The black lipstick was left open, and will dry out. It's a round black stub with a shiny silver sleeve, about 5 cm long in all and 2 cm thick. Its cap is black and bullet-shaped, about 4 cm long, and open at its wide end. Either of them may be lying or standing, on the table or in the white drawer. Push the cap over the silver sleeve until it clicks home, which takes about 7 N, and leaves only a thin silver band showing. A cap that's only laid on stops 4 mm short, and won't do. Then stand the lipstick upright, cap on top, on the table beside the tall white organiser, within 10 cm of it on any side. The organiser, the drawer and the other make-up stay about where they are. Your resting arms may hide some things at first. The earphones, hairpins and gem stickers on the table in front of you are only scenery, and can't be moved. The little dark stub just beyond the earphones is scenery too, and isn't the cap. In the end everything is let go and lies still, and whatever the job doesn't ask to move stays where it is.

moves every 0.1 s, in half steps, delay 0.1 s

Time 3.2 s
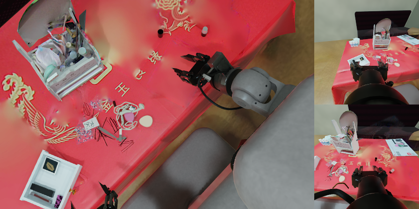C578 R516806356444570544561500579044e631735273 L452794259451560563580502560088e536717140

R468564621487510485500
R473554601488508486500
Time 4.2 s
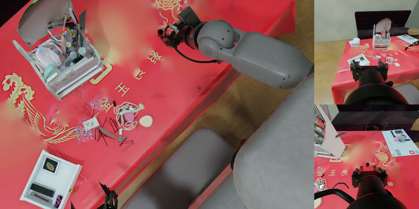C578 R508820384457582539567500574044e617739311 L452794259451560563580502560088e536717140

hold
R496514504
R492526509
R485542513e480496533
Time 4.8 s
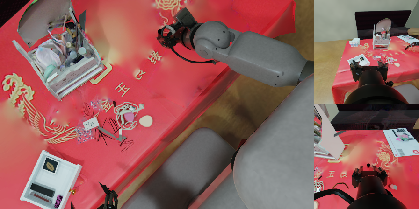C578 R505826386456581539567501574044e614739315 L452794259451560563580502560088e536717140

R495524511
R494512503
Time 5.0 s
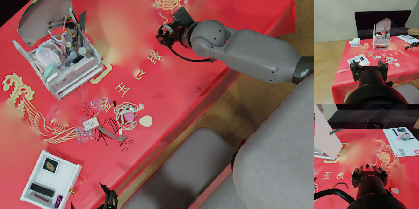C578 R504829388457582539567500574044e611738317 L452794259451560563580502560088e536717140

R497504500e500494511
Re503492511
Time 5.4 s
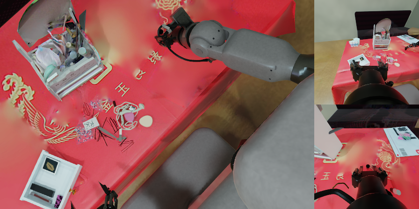C578 R504830388457582539567500574044e611738319 L452794259451560563580502560088e536717140

hold
R500500500500500500460
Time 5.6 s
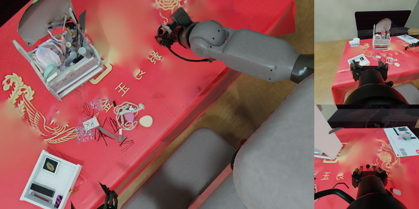C578 R504830388457582539567500574044e611738319 L452794259451560563580502560088e536717140

R500500500500500500460
R500500500500500500468
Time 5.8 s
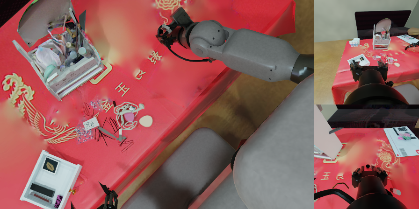C578 R504830388457582539567500574025e611738319 L452794259451560563580502560088e536717140

R500500500500500500482
R500500500500500500482
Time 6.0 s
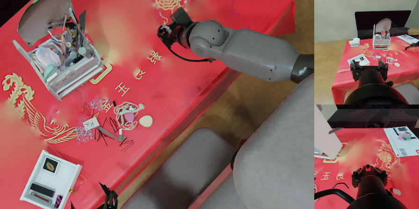C578 R504830388457582539567500574019e611738319 L452794259451560563580502560088e536717140

R500500500500500500482
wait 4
R500486500 L506502514501498490460
R500472500 L512506528500494480460
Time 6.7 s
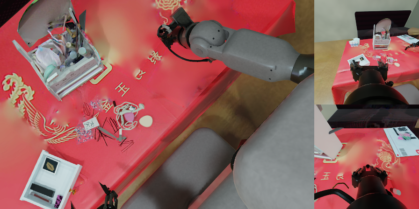C578 R504830388457582539567500574019e611738319 L452795259452561563580501560083e536717140

R498438496500500503490 L519504565503488462460
R497416492500500506490e539464526 L526506591506484445478e477592580
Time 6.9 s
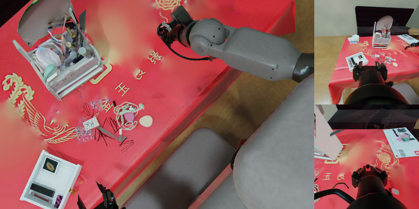C578 R504826388457582539567500574019e613736320 L454797262457567561578493563052e536721144

R484432471494500524490e554458518 L524498606506482442490e384588550
R476460447490498540490 L524500606504484443500
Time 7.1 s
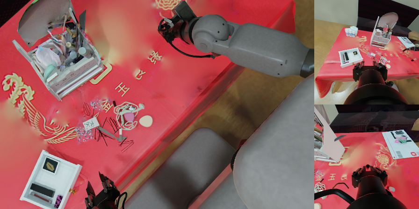C578 R503818387453580539568504573019e617733321 L458798271468574559569475568038e532730150

R484494427484500543490 L535510602501488438500e302558543
R487500432486502544490 L539516607501486429500e338560578
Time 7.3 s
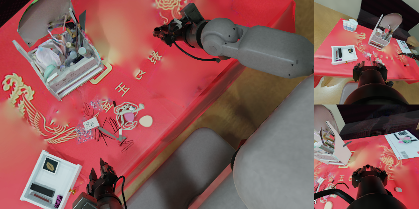C578 R500815381441573535566518573019e622731320 L460798279479578559559462571037e518736154

R486500437486502544490 L537516612501484426500e382562606
R487506435484502543490 L535516617501482426500e420562625
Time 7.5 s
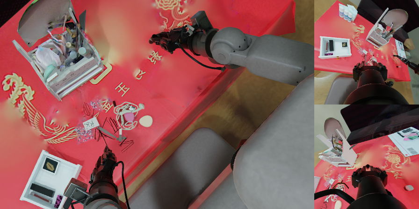C578 R498813375429563532562533572019e626731315 L465800288494580559545449573037e505741160

R487506438484502543490 L531512615501482429500e442550625
R487508438484502543490 L525514604501482438500
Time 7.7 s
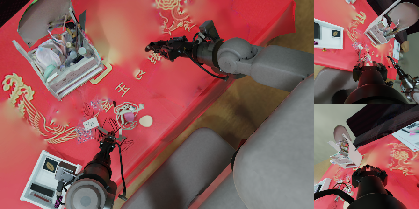C578 R495813368420552529555546569019e627732310 L469802300513579560525439575037e498747172

R487508438486502544490 L522518596500482439500
R489508439486502544490 L526518594501482438500e454512586
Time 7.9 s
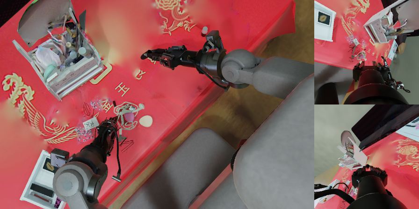C578 R493812362412539527546559567019e627735305 L473803310527574561506435576037e494750183

R490512438484502543490 L524518594501482438500e444502576
R489512437483502541490 L526524588499484441500
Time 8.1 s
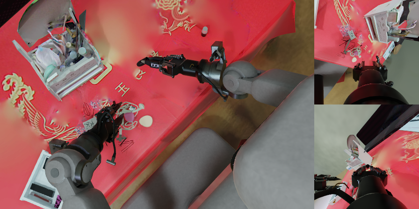C578 R491811355406524525535569563019e624739300 L477804320540565565485435575037e491752192

R489512448485502536490 L529528580497486453500
R491510461489502529490 L529530569498490468500e476496557
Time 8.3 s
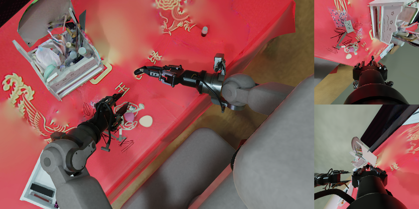C578 R490811349404511524524577559019e619742295 L480806329548557567469440573037e488752200

R495510476493502519490 L521524545500496483500e462492525
R497508483496502510490 L515524519
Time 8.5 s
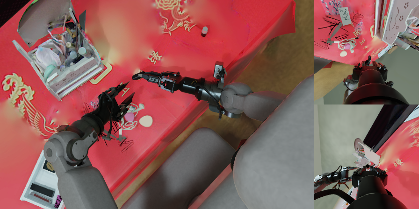C578 R489812345403502525516581556019e615745292 L483808336552551569460443572037e486752205

R498504493 L506512506
R498502496 L503504503e490498496
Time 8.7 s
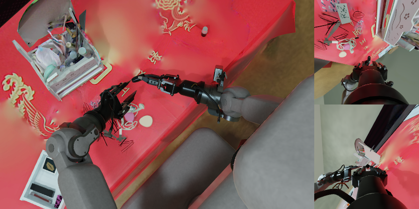C578 R489813344403500525515582556019e613746291 L484810337552551568460444573037e484751206

Le490498496
hold
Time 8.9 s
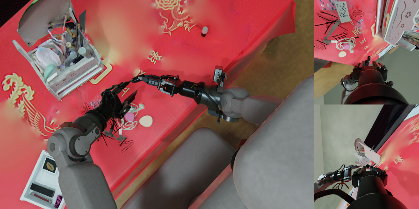C578 R489813344403500525515582556019e612746291 L484810338552551568460444572037e483751206

hold
hold
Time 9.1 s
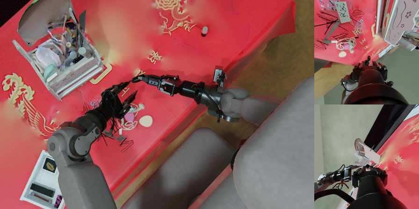C578 R489813344403500525515582556019e612746291 L484810338552551568460444573037e483751206

hold
hold
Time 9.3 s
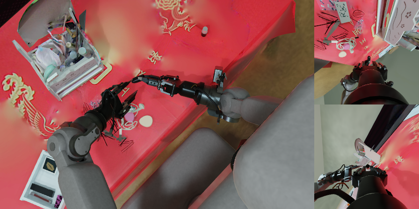C578 R488813344403500525514582555019e612746291 L484810338552551568460444573037e483751206

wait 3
L505508513499498499500
L509516522
L515518525e476492513
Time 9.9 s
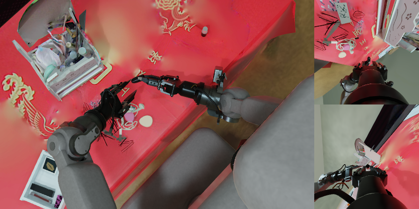C578 R488813344403500525514582555019e612746291 L484811339552551568459445573037e482751207

L510510515e466488501
L507512504
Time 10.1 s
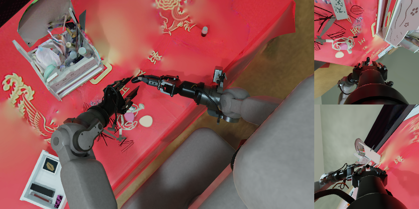C578 R488813344403500525514582555019e612746291 L485812342552551569458445572037e480750209

L509510508
L512510511
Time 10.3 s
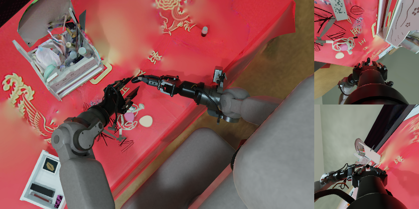C578 R488813344403500525514582555019e612746291 L486813342552551568459445573037e479749209

L513508512e480492506
L510506512e475490503
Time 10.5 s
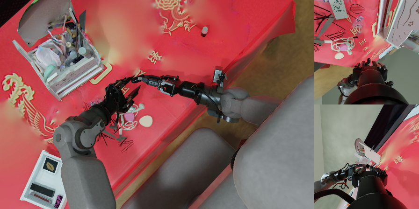C578 R488813344403500525514582555019e612746291 L487814343552551569459445572037e478749210

L507512507
L506508506
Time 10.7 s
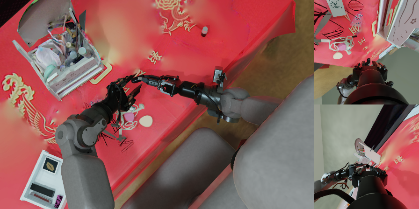C578 R488813344403500525514582555019e612746291 L487815344552551568459445572037e476748210

L506502503499500499464
L506498503500500500464
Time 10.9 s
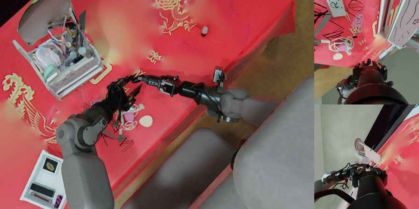C578 R488813344403500525514582555019e612746291 L488816345552552568459445573030e476748211

L504498504500500500476
L506500500500500500483
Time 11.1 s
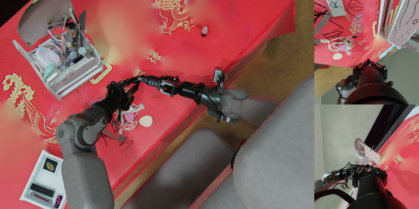C578 R488813344403500525514582555019e612746291 L487816345552552568459445573018e476748211

L506500500500500500483
L506500500500500500483e493498499
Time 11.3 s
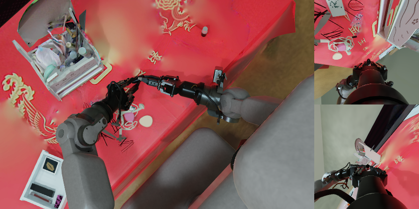C578 R488813344403500525514582555019e612746291 L487816345551552568459445573018e476748211

L506500500e493498499
L504500498
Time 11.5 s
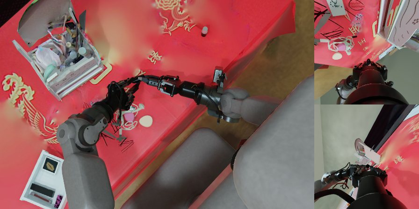C578 R488813344403500525514582555019e612746291 L488816345551552569458445572018e475748211

hold
hold
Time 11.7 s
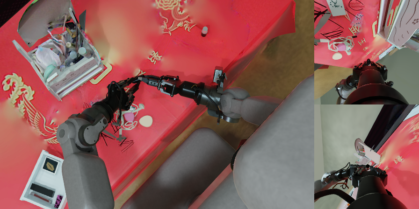C578 R488813344403500525514582555019e612746291 L488816345551552569458445572018e475748211

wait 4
R500498500500498500522
R499498501500498500522
R499498501500500500519
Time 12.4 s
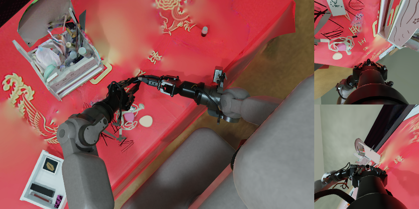C578 R488813344403500525514582555028e612746291 L488816345552552568459445573018e475748211

R500500497500500500505 L494498503
L496500502
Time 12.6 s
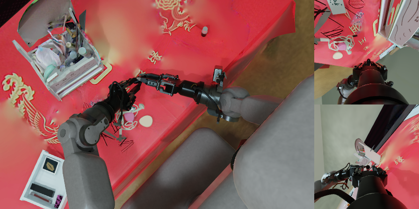C578 R488812344403499525514582555039e612746291 L489816345552552568459445573018e475748211

L496500502
hold
R520502494
R538500489
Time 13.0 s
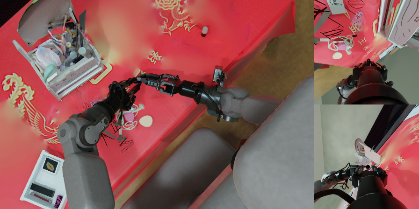C578 R489812344403499525514582555039e613746291 L489816345552552568459445573018e475748211

R585502487503500497500
R617500487504500496500
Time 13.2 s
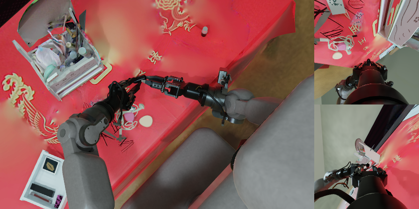C578 R494813342403500525514582556039e616744290 L488816345552552568459445573018e475748211

R622514525519496480500
R605516564535494467500
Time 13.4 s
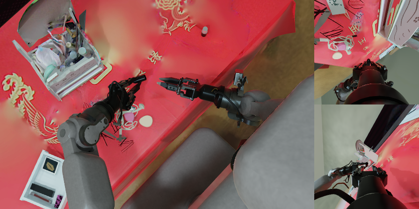C578 R507814341403503524517580558039e624740290 L488816345552552568459445573018e475748211

R596510594542494462500
R593512588542492462500
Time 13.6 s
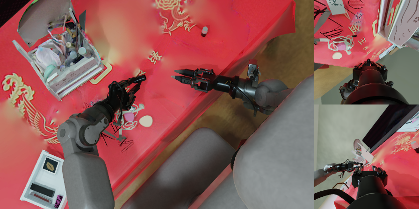C578 R517816350404512523525568569039e631735294 L488816345552552568459445573018e475748211

R591516590543490461500
R591516593541492459500
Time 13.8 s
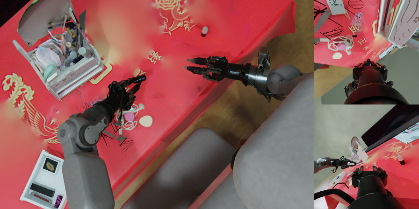C578 R527818359405523523532552579039e636729300 L488816345552552568459445573018e475748211

R593516591541492459500e531454535
R593516588541492459500e525458529
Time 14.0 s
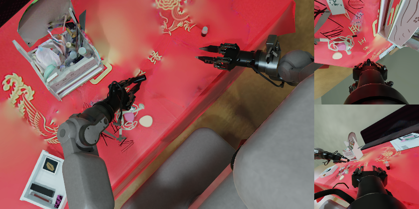C578 R537820368409533524536534587039e639724305 L488816345552552568459445573018e475748211

R578512580535494467500
R567510566529494472500
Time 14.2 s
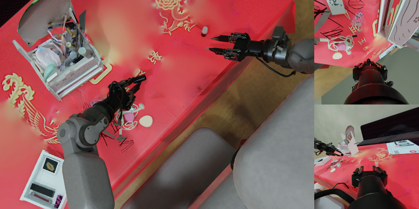C578 R546821377413542527537517592039e642720308 L488816345552552568459445573018e475748211

R545508543519498483500
R529506525511500488500
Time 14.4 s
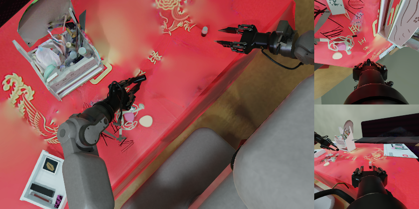C578 R551822383417547530536505593039e643717310 L488816345552552568459445573018e475748211

R512502511506498494500
R503498506
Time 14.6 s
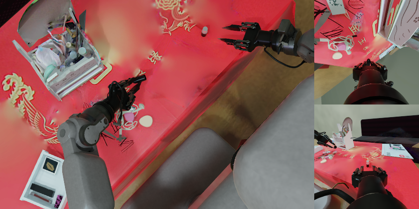C578 R554823385418549531536501593039e643716311 L488816345552552568459445573018e475748211

hold
hold
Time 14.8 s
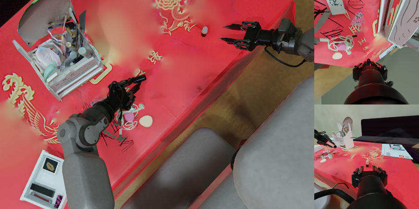C578 R554823385418549531536500593039e643716311 L488816345552552568459445573018e475748211

hold
R494506503
R489514506
R476530508500502500500
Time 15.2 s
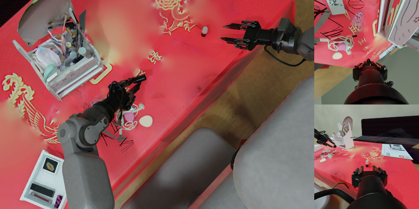C578 R553823386418549531535500594039e642717312 L488816345552552568459445573018e475748211

R466542509
R459542514
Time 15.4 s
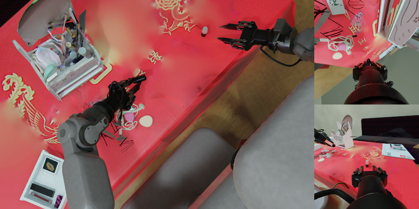C578 R551826386419549531535499594039e639720312 L488816345552552568459445573018e475748211

R457536519
R461528518
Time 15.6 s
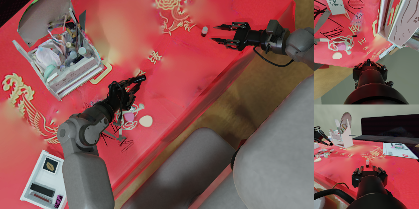C578 R546830388419549531536499593039e635725312 L488816345552552568459445573018e475748211

R468524514
R480518509e476522496
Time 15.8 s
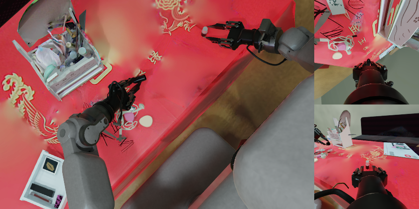C578 R542833390419549531536499593039e631728313 L488816345552552568459445573018e475748211

R486512503
R494504503
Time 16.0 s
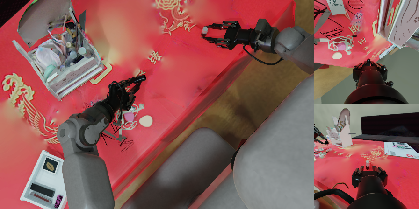C578 R540834390419549531535500593039e629730313 L488816345552552568459445573018e475748211

hold
hold
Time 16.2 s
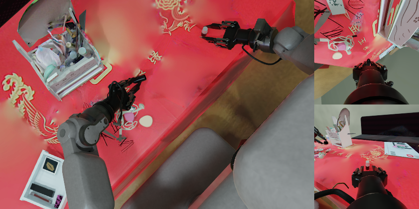C578 R540835391419549531536500593039e628730313 L488816345552552568459445573018e475748211

hold
R500500500500502500460
